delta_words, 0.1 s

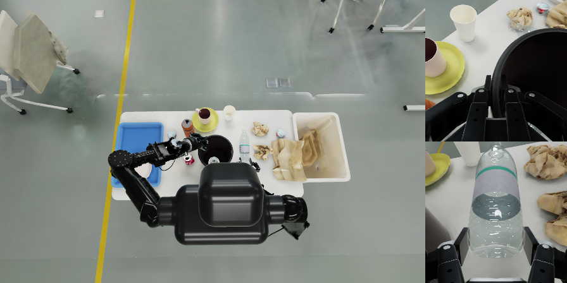R 199 1286 281, -10 58 81, 98 18 -1, 61. L -31 1142 365, 61 67 42, 65 -11 -75, 15. Camera 1375, 0 96 29, 100 0 0

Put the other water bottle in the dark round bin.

R left 1 up 46 away 30 tipaway 4 ccw 15 tipright 7 close 41 L right 0 close 15
